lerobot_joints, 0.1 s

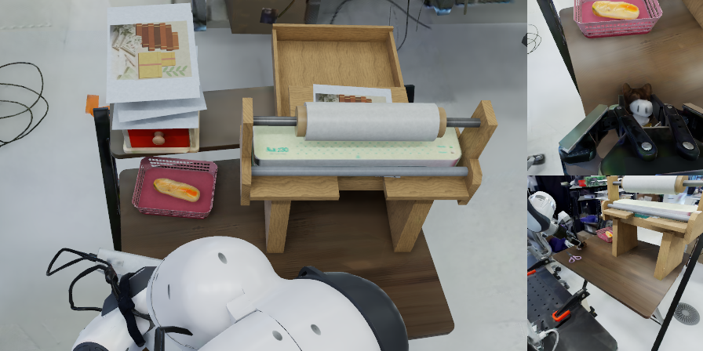R joints 26 49 8 -107 -106 145 -40, 575 307 28, 65 -15 -74, -21 -98 1, 41. Camera 136 190 1093, 54 -7 -84, -4 -100 6
{"j1.pos": 25.8, "j2.pos": 49.3, "j3.pos": 7.8, "j4.pos": -107.2, "j5.pos": -106.0, "j6.pos": 145.0, "j7.pos": -40.5, "grip.pos": 47}

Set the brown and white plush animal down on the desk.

{"j1.pos": 26.3, "j2.pos": 50.4, "j3.pos": 7.6, "j4.pos": -105.8, "j5.pos": -106.6, "j6.pos": 144.8, "j7.pos": -40.2, "grip.pos": 94}
